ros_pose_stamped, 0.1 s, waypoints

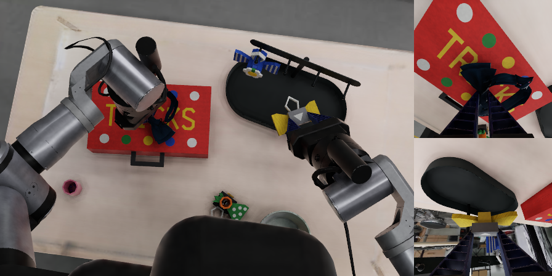R 405 -155 140, 51 26 -82, -45 89 0, 40. L 375 175 98, 0 1 -100, 79 -61 -1, 15. Camera 137 10 1222, 18 2 -98, 14 -99 0
right_pose: {position: {x: 0.4046, y: -0.1552, z: 0.1399}, orientation: {x: -0.223, y: 0.928, z: 0.071, w: 0.290}}
right_gripper: {position: 0.0397}
left_pose: {position: {x: 0.3751, y: 0.1749, z: 0.0979}, orientation: {x: -0.897, y: -0.443, z: 0.000, w: 0.003}}
left_gripper: {position: 0.0155}

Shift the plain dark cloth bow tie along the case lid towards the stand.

right_pose: {position: {x: 0.3826, y: -0.1388, z: 0.1653}, orientation: {x: -0.362, y: 0.882, z: 0.113, w: 0.280}}
right_gripper: {position: 0.0000}
left_pose: {position: {x: 0.3690, y: 0.1398, z: 0.0976}, orientation: {x: -0.851, y: -0.526, z: 0.000, w: 0.004}}
left_gripper: {position: 0.0090}
